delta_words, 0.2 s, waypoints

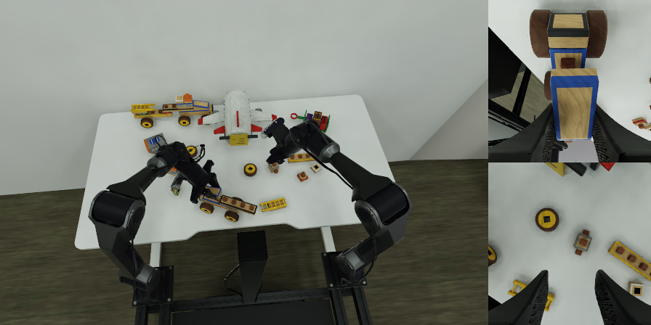R 109 814 499, -19 94 28, 76 -4 65, 43. L -108 891 397, 47 87 -16, 30 1 95, 31. Camera 1007, -1 87 50, 100 1 0

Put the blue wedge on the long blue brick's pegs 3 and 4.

R right 2 down 3 away 2 cw 1 open 1 L up 3 near 2 tipaway 1 tipright 1 close 31
